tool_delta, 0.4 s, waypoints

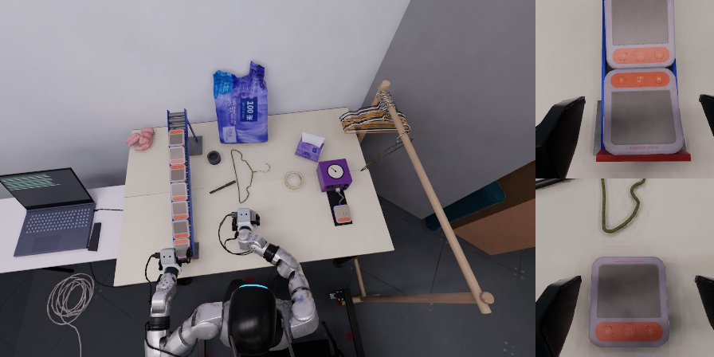R -110 1084 327, -4 64 77, 100 -1 5, 83. L -375 1040 173, -8 56 82, 100 1 9, 82. Camera 1145, -1 91 42, 100 2 0

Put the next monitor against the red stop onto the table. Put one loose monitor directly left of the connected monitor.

R470494523500500500500 L475503528501531498501
